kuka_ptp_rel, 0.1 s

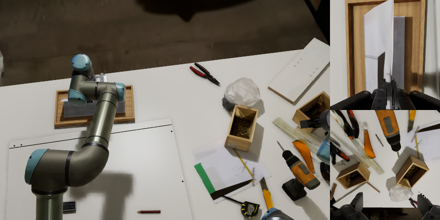R joints 44 -126 110 -96 -70 -41, 376 -470 417, 49 -2 -87, 2 100 -1, 88. L joints 76 -42 55 -113 -88 -99, 851 339 115, 17 -1 -99, -98 7 -17, 8. Camera -317 191 1654, 56 -9 -82, -17 -99 0

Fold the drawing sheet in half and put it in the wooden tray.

L: PTP_REL {A1 -0.04, A2 -0.03, A3 1.51, A4 -0.94, A5 -0.08, A6 -0.05}
L: GRIP(0.0)
